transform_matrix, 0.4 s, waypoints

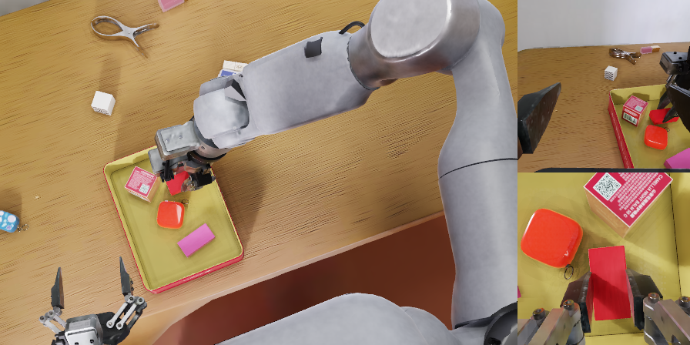R 419 49 22, -1 34 -94, 100 4 0, 29. L 295 208 223, 95 -17 -26, -17 -99 1, 88. Camera 98 20 1299, 22 -8 -97, -34 -94 0
right matrix: -0.037 0.999 -0.013 0.419 0.940 0.039 0.339 0.049 0.339 0.001 -0.941 0.022; gripper: 0.029
left matrix: 0.263 -0.168 0.950 0.295 -0.032 -0.986 -0.165 0.208 0.964 0.013 -0.264 0.223; gripper: 0.088

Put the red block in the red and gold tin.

right matrix: -0.038 0.999 -0.012 0.419 0.938 0.039 0.344 0.048 0.345 0.002 -0.939 0.021; gripper: 0.045
